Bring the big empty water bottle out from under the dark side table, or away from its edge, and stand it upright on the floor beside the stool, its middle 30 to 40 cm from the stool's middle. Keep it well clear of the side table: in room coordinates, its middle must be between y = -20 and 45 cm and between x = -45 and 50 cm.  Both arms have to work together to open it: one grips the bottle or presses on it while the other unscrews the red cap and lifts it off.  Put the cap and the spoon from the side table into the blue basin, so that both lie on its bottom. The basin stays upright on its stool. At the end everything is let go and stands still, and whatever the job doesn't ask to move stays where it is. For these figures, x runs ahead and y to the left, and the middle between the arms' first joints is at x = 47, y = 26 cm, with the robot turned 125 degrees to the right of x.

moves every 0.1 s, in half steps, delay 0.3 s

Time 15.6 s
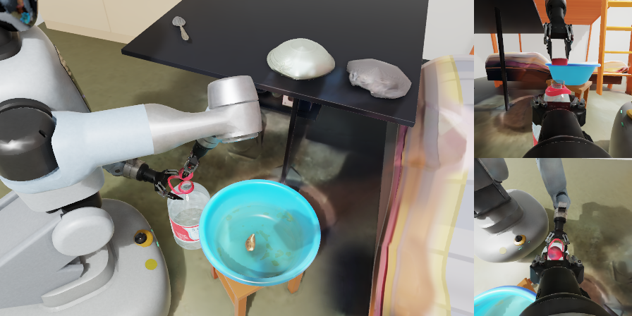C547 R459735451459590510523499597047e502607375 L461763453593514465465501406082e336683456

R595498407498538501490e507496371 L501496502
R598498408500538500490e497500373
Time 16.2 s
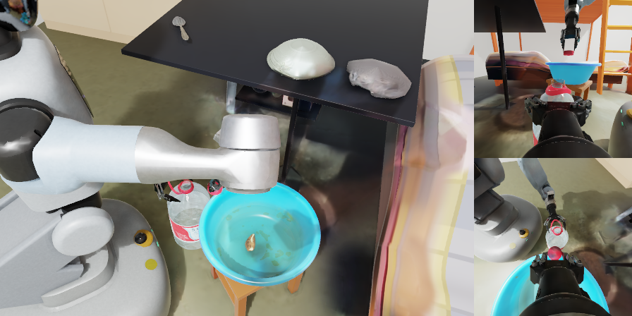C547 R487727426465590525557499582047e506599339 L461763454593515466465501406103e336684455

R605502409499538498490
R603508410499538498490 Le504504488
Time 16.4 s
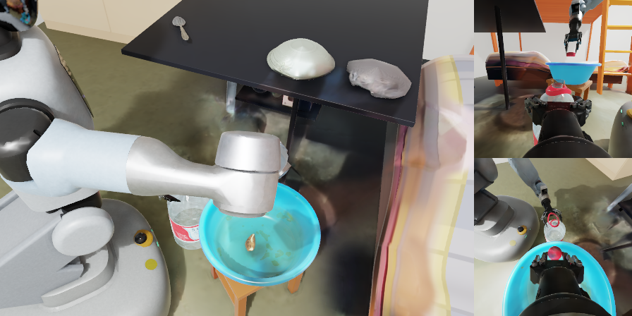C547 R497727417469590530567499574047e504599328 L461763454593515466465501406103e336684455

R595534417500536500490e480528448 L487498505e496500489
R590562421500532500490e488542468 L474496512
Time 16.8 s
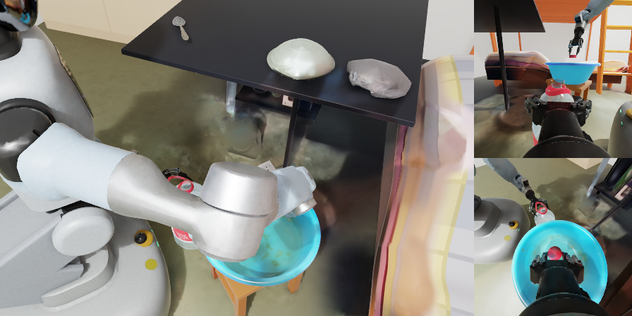C547 R516729400478590537584499554047e500600313 L461763453593515465465501406103e335684453

R515624482498506501490 L431494528
R508614488 L429492527e467484491
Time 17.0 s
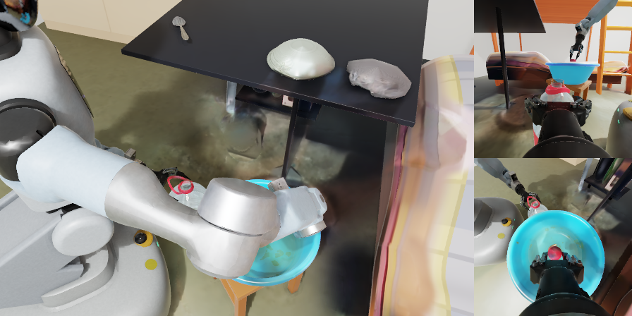C547 R524736393482590539589499545047e499605312 L458762454593514466465500406103e334683453

R505592496 L431492526e470486483
R506576493e510540554 L434492529
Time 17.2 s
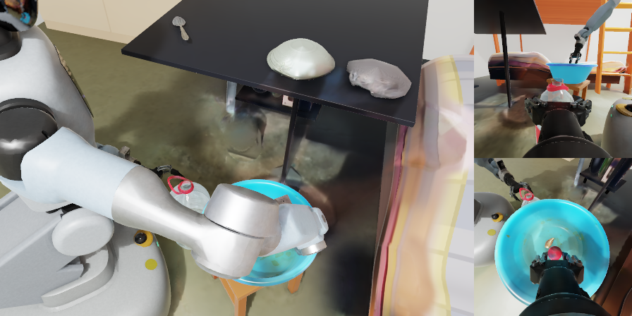C547 R527748391483590540591498541047e500611315 L452762457593514466465500406103e330681454

R507548497e509520548 L449494523
R505532492 L459498517
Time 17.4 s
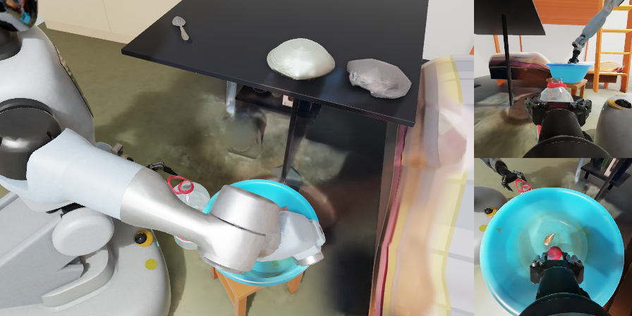C547 R527759390483590540591499541047e501618320 L445761459593515465465500407103e327679454

R506514493497500499514 L479500508e499502485
R503506497500500500514 L491502505e504504488
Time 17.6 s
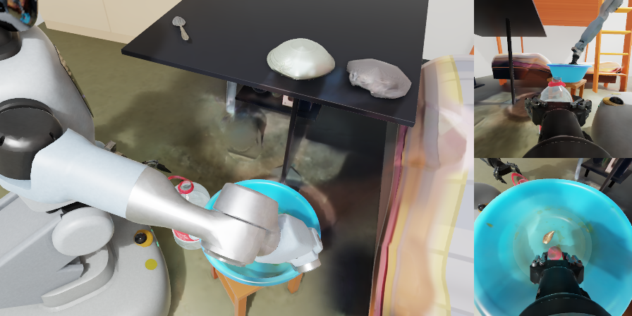C547 R527765391483590540591499541047e502622325 L439760462593514466465500406103e324678453

R503500501500500500513
R502500499500500500505 L496502501
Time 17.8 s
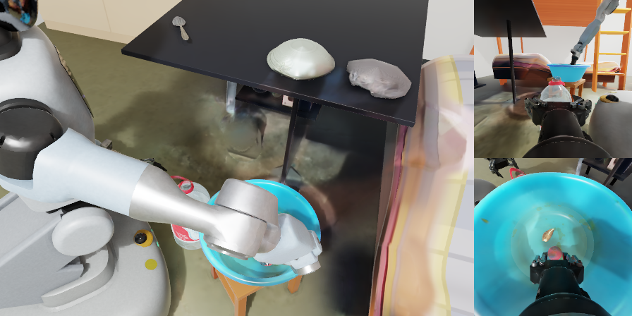C547 R527768390483590540591499541047e502623327 L436760463593514465465501406103e323677453

L496502501
hold
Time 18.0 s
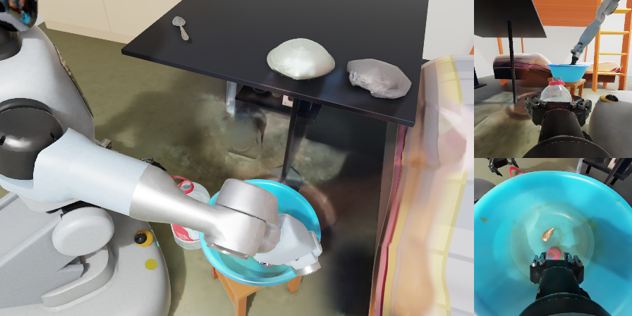C547 R528768390483590540591499541057e502623328 L435760463593514466465501406103e323677452

hold
hold
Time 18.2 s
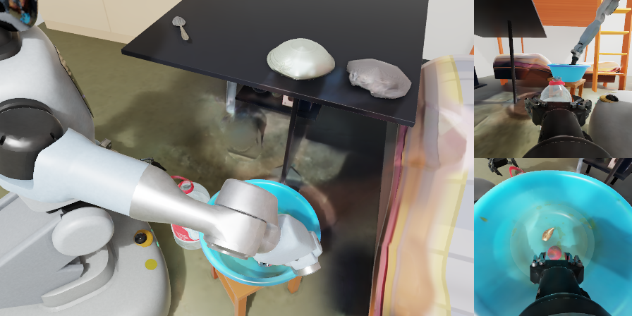C547 R528768390483590539591499541060e502623328 L435760463593514466465501406103e323677452

hold
hold
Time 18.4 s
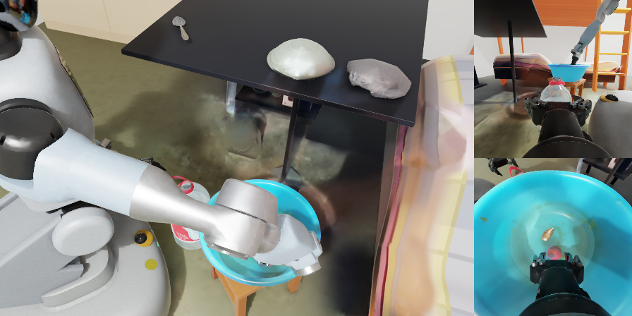C547 R528768390483590539591499541060e502623328 L435760463593514466465501406103e322677451

hold
R500478500 L491478499500502500500
R500454500 L483456500502504499500
R500428500 L483422496506506500500
R496414500e501426470 L489400489508506499500e438456466
R496394501e496416461 L498376477510508498500e437450457
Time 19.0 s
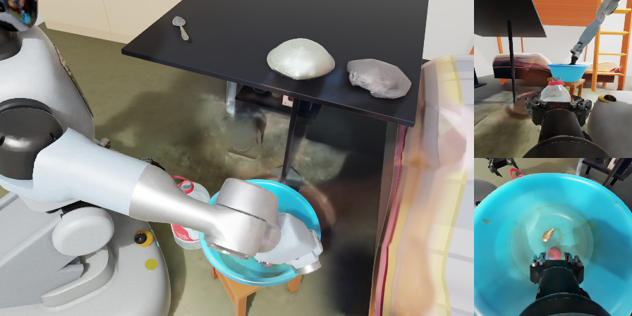C547 R528765390484590540591499541060e502621326 L434758463592515465464500407103e320676451

R496384501 L505364479510508498500
R493378494500502500500 L512356476511510500500
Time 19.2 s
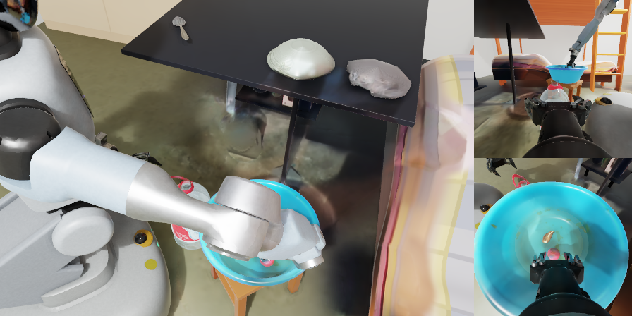C547 R528758390484590539591499541060e502615323 L432751463591517463462502407103e314672450

R487380488500504500500 L518356474511512502500
R476404453502514499500 L526356473513512501460e461450498
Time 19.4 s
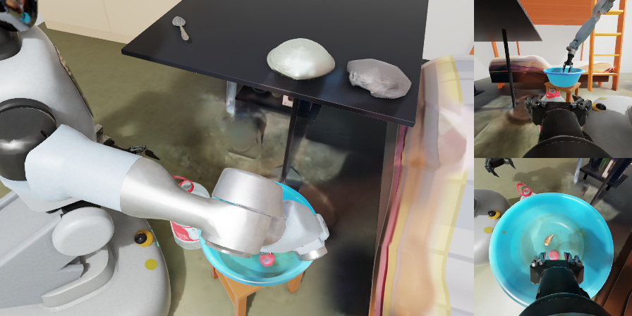C547 R528747389484591539591499541060e502607319 L431739460590519462460504408103e308666447

R464424428502522499500 L531358475513512501460e472460504
R451464399501530502500 L535358480512512504460
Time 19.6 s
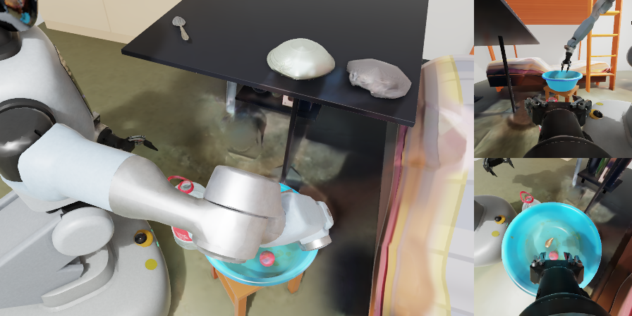C547 R528735388484591539592499539060e499599312 L432726459589521459457506410103e302660446

R448486402503530501500 L539360483513514506469
R445502394501532502500 L543360490513514506481
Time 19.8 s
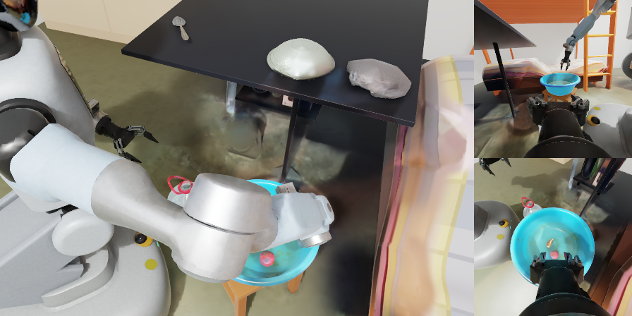C547 R527726383488591540594498534060e493594302 L434714456587525457454509412085e299655447

R449502397501534502500 L547362493514516508490
R449502399503534501500 L551364506516516509500
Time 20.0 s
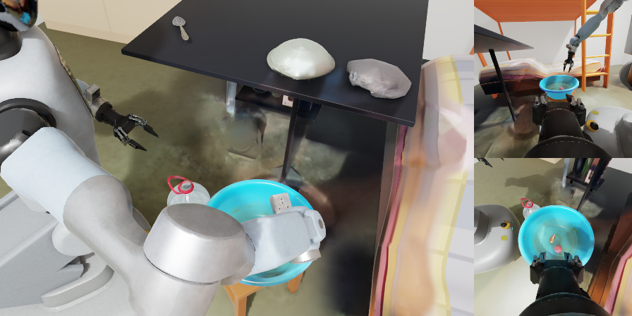C547 R523722372492591542597498523060e483594289 L438701455584529455450510414059e297652450

R452502400503534501500 L554366514516516509500
R461500414504530499500e350564452 L554372531518518513500
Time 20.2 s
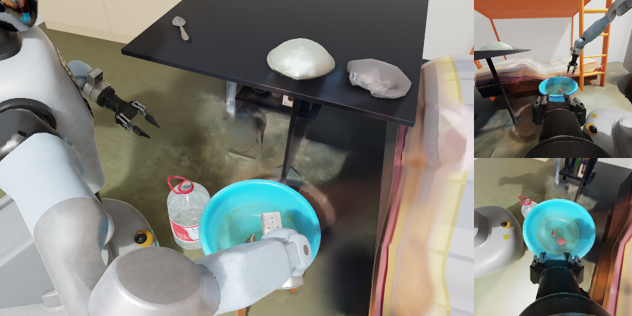C547 R518723360497591542599498511060e470599277 L441689455581534452446511416046e297651457

R470498426501524497500e383532473 L555378544518518515500
R474500437500518500500 L553388568521516516500
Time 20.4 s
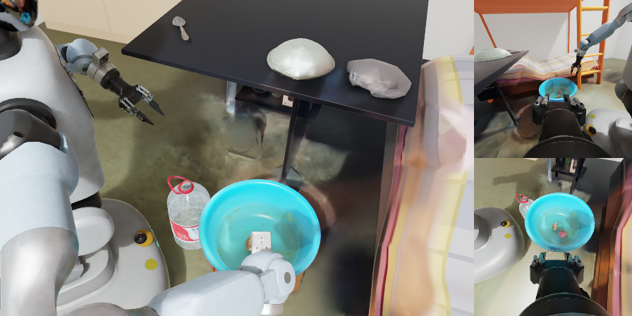C547 R513724349501591542600499499060e453607267 L446676456577540450442511420045e302650470

R480502452501516502500 L549400580520516520500e590304667
R491500476500508500500 L542412602521516522500e571220627
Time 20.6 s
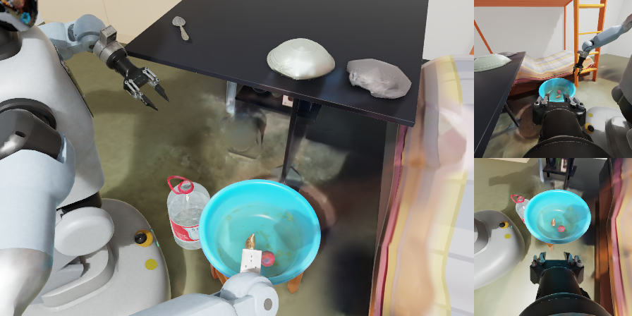C547 R509724341506590542599498489060e439614263 L451664458570547447436511424045e310648487

R495502491 L536428619524514523500
L528444626522512526500
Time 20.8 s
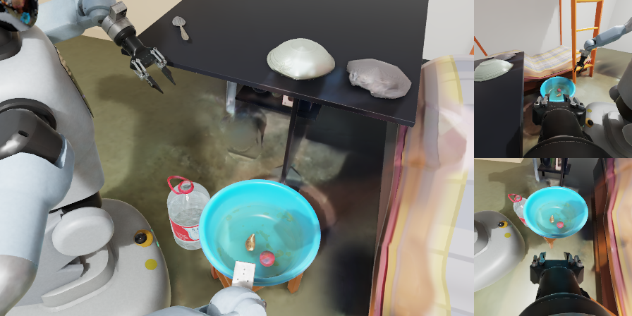C547 R507724336508590542599499485060e432615262 L454656462565553446432511428045e319641501

L519452632520510525500e589280486
L513458636518508521500e586322474
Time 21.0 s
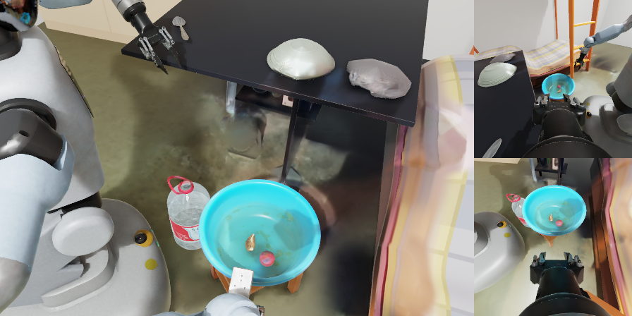C547 R506724333509590542598499481060e428616261 L458646471558561445426510434045e325613515

L502468649523506521500
L498476644520506520500
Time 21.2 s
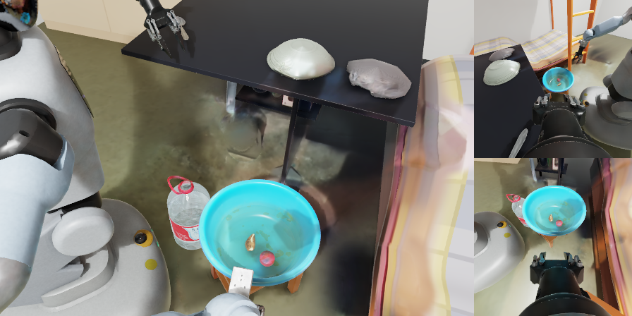C547 R506724333509590542598499481060e428616261 L461639485546571447420507440045e336585518

L495480641520506518500
L488486639519506516500
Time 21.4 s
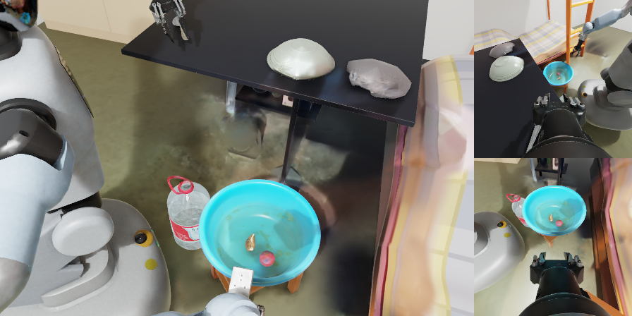C547 R506724333509590542598499481060e428616261 L461635498538578451417505444045e345568515

L485490636518506515500
L484498617517506511500
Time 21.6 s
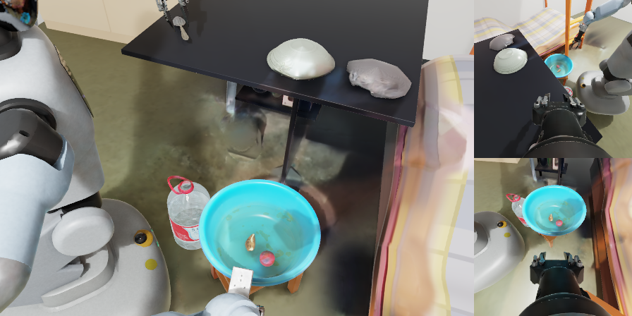C547 R506724333509590542598499481060e428616261 L460633511531584455415503447045e353561514

L483502598514504510500e580446464
L482510571510502509500e566452467
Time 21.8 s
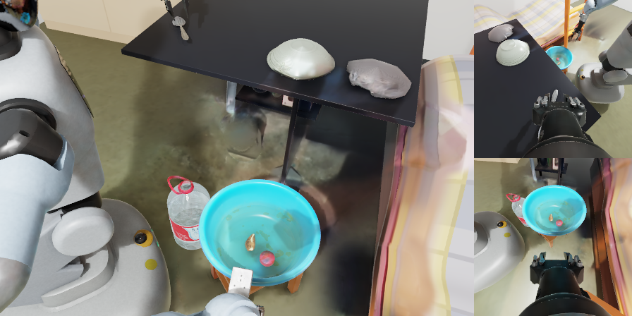C547 R506724333509590542598499481060e428616261 L458632525524589460413501450045e360558514

L479516559509500507500
L486514531
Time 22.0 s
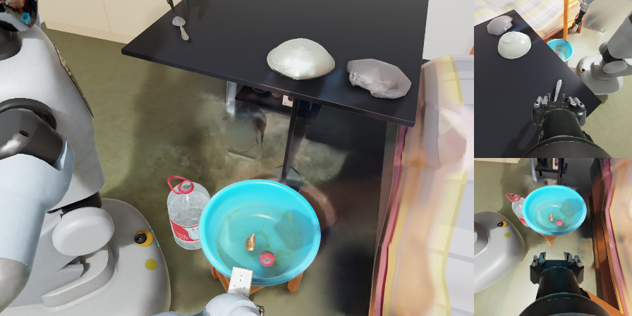C547 R506724333509590542598499481060e428616261 L457632535521591464412501453045e367555512

L495506510
hold
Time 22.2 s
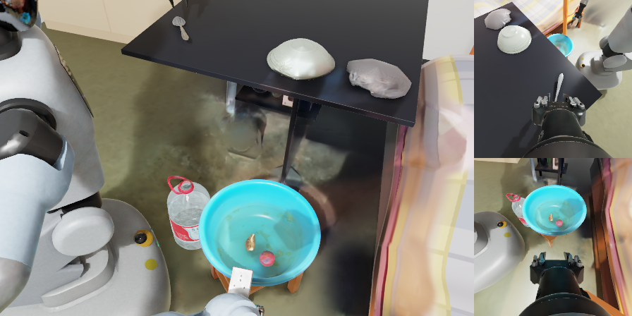C547 R506724333509590542598499481060e428616261 L456633541518593467411501454045e374550509

hold
hold
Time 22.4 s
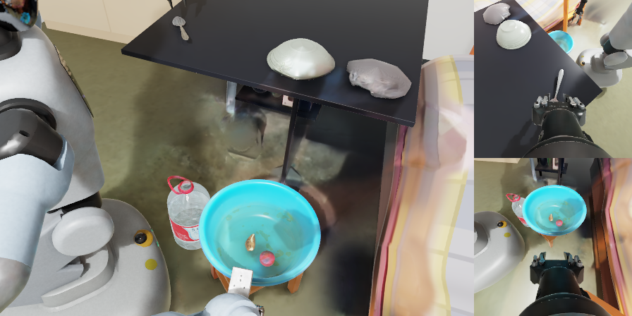C547 R506724333509590542598499481060e428616261 L454634544517593468411500454045e375550509

L500516496497508499500
L501532491495516498500
L500554487493520498500
L501566485491522499500
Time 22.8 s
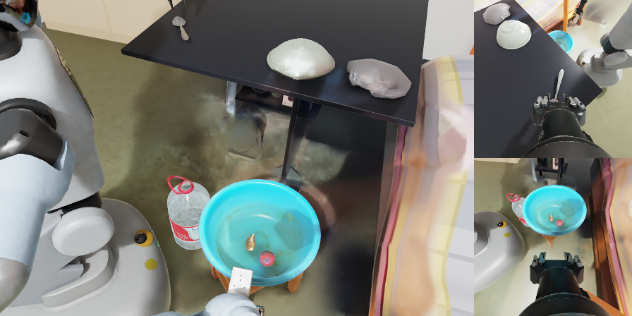C547 R506724333509590542598499481060e428616261 L455634544517593468411500454045e375550508

L504560483493516498500
L504548483496508500500
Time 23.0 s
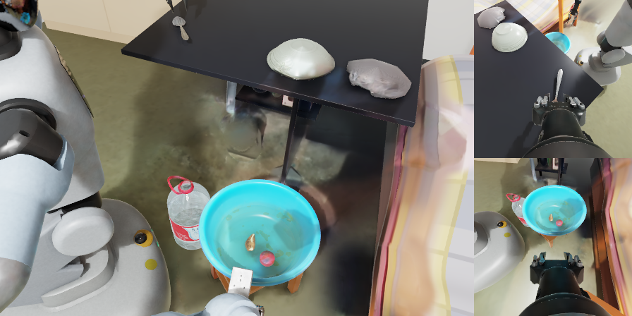C547 R506724333509590542598499481060e428616261 L455638543516592464408501461045e378552509

L505530485
L501524487
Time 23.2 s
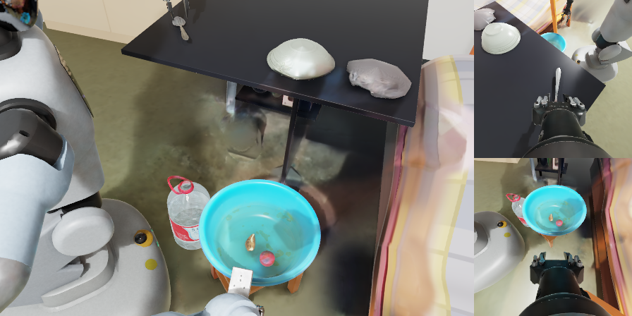C547 R506724333509590542598499481060e428616261 L455644541513591461405500467045e380554511

L502512493500500500460e504494494
L499506496500500500460e504492494
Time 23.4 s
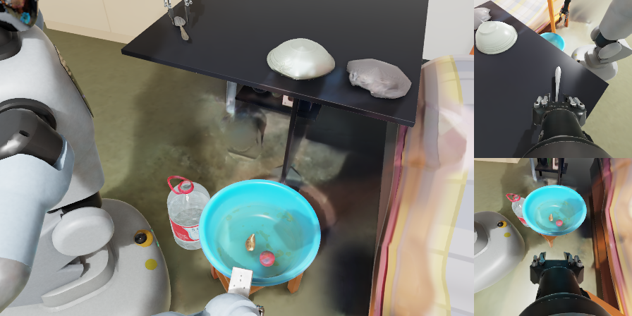C547 R506724333509590542598499481060e428616261 L455648540513591460405500469045e381556512

L499500498500500500466
L501498497500500500486
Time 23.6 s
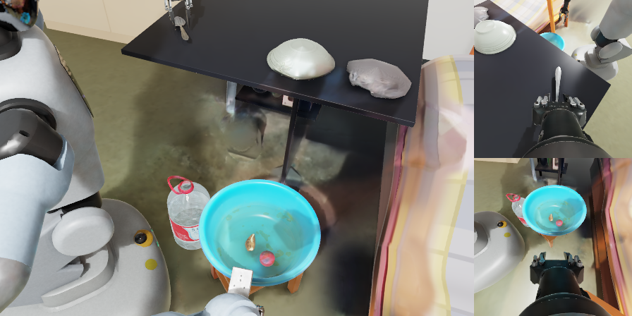C547 R506724333509590542598499481060e428616261 L456650539513591460405500470040e381556512

L501498497500500500493
L502498499500500500493
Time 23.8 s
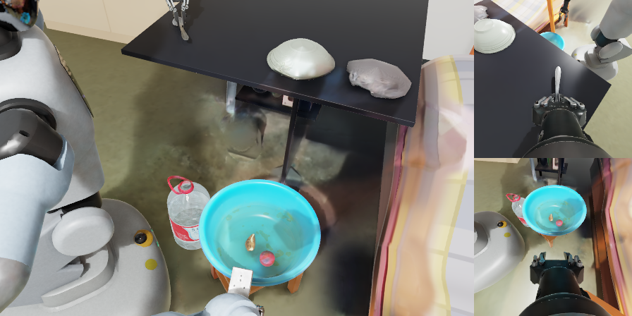C547 R506724333509590542598499481060e428616261 L456651539513591460405500470015e382556511

L500500500500500500493
hold
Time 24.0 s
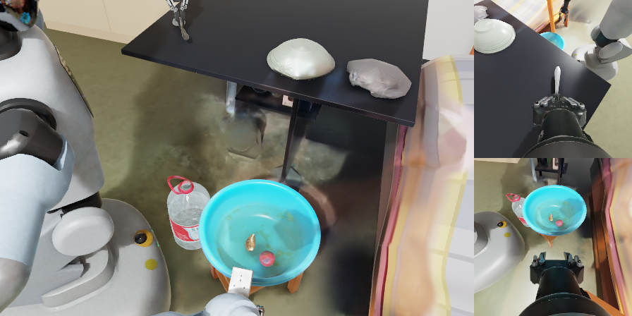C547 R506724333509590542598499481060e428616261 L456651539513591460405500470008e382555511

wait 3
L498478488497494499493
L493456475493486498493
L489438447485474495493
L485436425480466493493
L485438397472460487493
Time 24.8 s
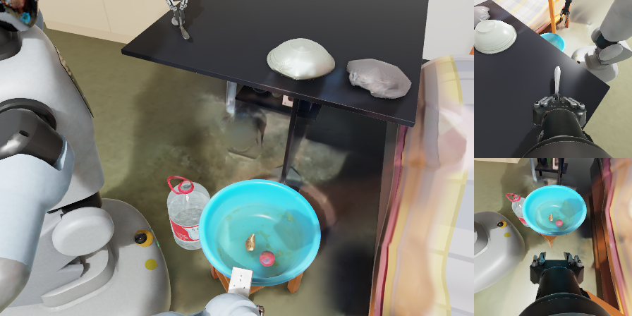C547 R506724333509590542598499481060e428616261 L455648537514590459406499466008e380554511

L487440379467454485493
L493452366463454482493
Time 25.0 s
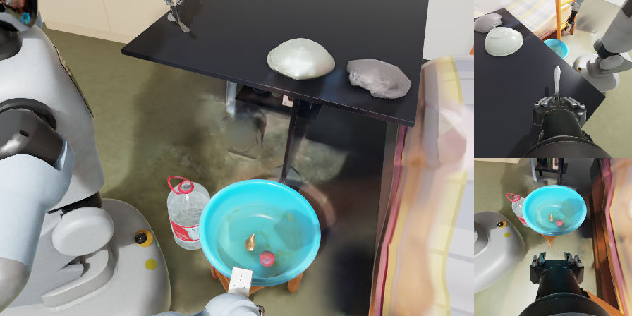C547 R506724333509590542598499481060e428616261 L455642532520587456410499456008e372551509

L498460358464458479493
L507476352466462477493
